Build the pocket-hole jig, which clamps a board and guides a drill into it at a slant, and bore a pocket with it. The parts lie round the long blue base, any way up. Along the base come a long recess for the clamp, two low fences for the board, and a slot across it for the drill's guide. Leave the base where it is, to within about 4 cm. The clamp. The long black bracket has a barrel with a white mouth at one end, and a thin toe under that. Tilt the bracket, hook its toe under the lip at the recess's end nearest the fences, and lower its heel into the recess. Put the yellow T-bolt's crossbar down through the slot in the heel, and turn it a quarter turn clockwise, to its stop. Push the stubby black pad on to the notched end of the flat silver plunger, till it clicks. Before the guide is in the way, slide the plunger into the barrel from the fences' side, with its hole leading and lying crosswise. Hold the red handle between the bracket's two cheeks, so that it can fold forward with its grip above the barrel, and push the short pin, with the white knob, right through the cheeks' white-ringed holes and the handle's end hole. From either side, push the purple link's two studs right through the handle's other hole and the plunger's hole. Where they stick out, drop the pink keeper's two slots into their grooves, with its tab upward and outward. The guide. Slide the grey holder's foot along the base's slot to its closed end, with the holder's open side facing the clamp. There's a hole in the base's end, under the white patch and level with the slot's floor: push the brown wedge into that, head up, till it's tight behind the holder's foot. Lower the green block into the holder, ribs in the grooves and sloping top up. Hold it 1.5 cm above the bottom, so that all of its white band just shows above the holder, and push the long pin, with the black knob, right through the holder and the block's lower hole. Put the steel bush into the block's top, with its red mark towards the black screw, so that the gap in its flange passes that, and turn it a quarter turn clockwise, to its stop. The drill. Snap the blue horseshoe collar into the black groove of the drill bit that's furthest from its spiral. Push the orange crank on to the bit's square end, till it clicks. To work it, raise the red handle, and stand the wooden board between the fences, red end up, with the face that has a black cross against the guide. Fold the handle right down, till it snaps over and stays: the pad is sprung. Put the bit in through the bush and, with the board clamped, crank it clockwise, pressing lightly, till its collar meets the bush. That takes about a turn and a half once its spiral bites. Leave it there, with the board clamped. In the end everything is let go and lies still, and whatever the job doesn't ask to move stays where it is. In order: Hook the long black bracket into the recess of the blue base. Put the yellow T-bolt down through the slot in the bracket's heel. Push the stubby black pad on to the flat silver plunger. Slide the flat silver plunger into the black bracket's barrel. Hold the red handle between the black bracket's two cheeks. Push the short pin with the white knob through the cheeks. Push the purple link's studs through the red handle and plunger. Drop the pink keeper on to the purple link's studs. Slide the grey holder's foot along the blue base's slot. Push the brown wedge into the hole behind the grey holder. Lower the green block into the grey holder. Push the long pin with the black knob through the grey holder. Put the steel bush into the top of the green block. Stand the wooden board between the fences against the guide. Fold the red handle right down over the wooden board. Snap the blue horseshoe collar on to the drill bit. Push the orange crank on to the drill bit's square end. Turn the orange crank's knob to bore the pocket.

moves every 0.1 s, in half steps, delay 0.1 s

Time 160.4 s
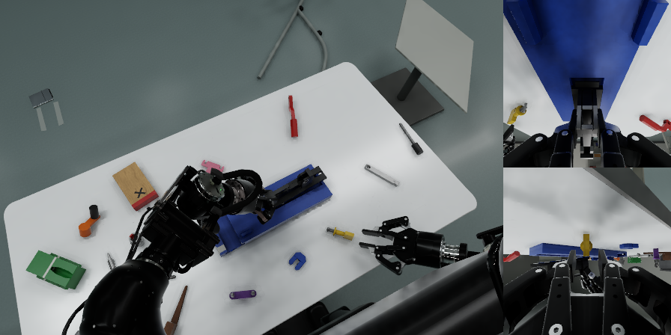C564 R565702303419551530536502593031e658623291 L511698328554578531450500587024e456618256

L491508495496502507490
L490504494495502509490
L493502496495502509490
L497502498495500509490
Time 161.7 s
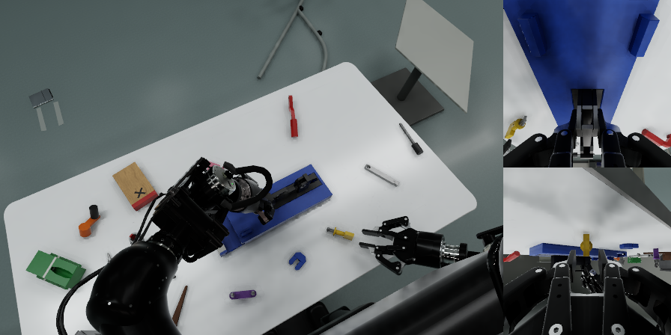C564 R565702303419551530536502593031e658623291 L510699327545585526452499587032e459612261

hold
hold
hold
L491484495
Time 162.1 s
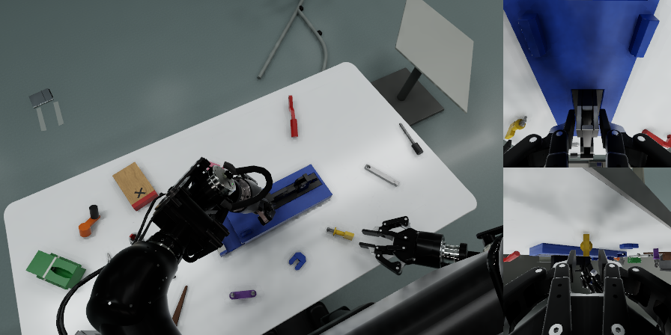C564 R565702303419551530536502593031e658623291 L509699327545585526451499587032e459611260

L485470491
L477462491
L477462491
L486476496
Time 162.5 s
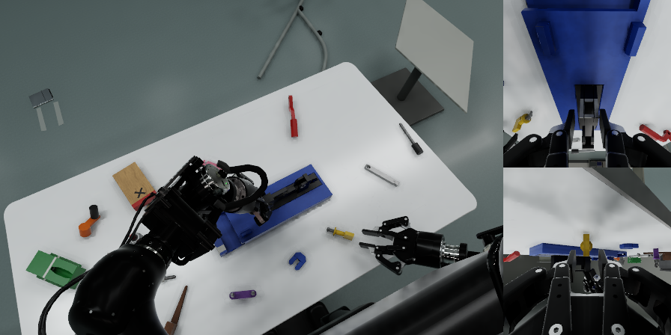C564 R565702303419551530536502593031e658623291 L506693324545585526451500587032e456608258

L496490500e499484502
Le504490505
hold
hold
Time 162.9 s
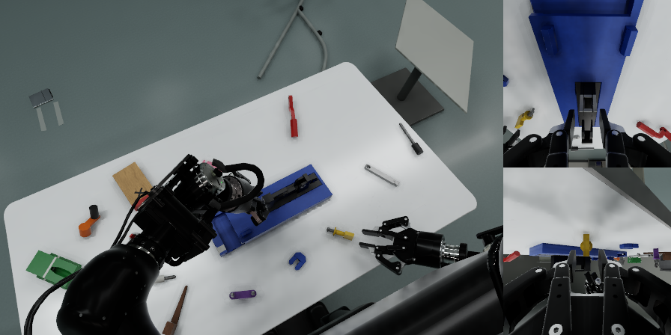C564 R565702303419551530536502593031e657624291 L505692324545585526451500587032e455606258

hold
R485510505
R475516511
R472516511
R480510509
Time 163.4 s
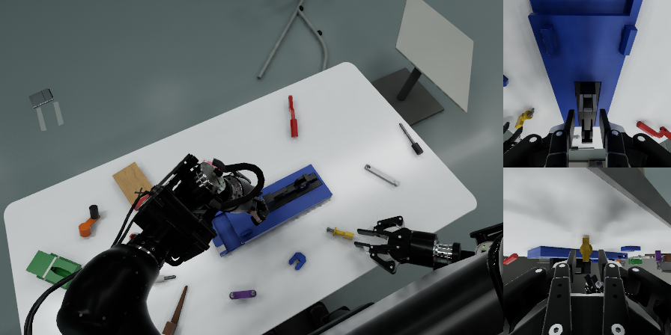C564 R562705304419551530536502593031e656627291 L505692324545585526451499587032e455606258

R484508507
R485508505
R487508506
R487508506
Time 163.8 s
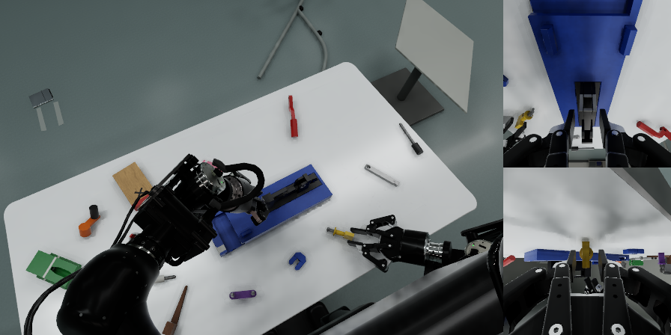C564 R559707305419551530536502593031e654630291 L505692324545585526451500587032e455606258

R487508506
R487506506
R491504504
R496502502
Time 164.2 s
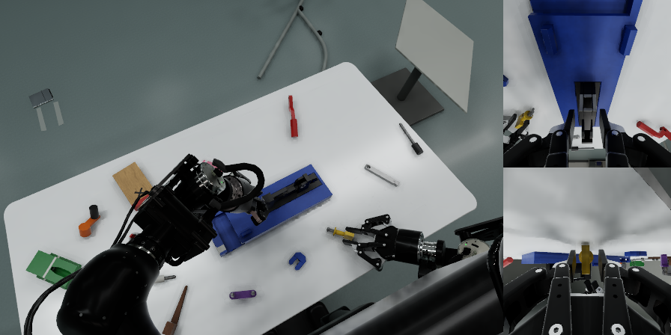C564 R556708306419551530536502593031e653632292 L505692324545585526451500587032e455606258

hold
hold
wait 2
R499500502502500501469
R499500502500500500469
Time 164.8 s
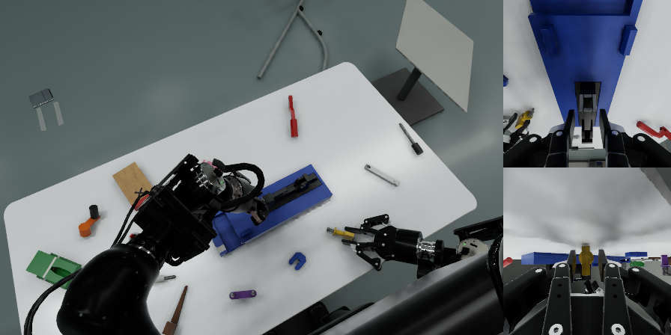C564 R556708306419550530536501593018e653632292 L505692324545585526451500587032e455606258

R500500500500500500481
R500500500500500500490
R500500500500500500490
R502500501500500500490
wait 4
R500470500
R500440500
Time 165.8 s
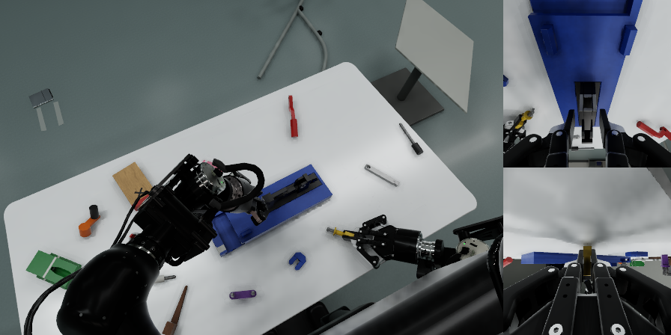C564 R556706306419551530536502593010e653631292 L505692324545585526451500587032e455606258

R499456502
R500486500
hold
hold
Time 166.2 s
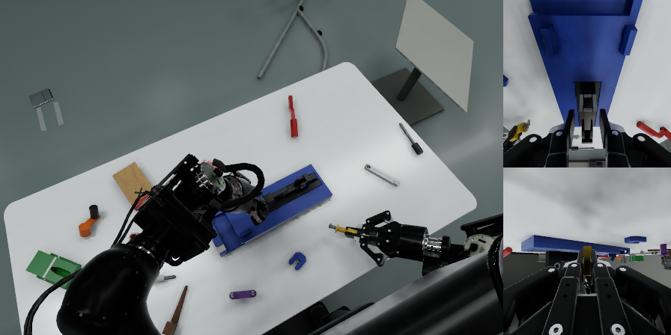C564 R556701306419550530536502593010e655626293 L505692324545585526451500587032e455605258

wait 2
R509476512511492493490 L481486500505510508522
R515452523523482485490 L464472502510520518522
R513448533528478484490 L454476507515524523515
R512458530527478486490 L460488509515526523500
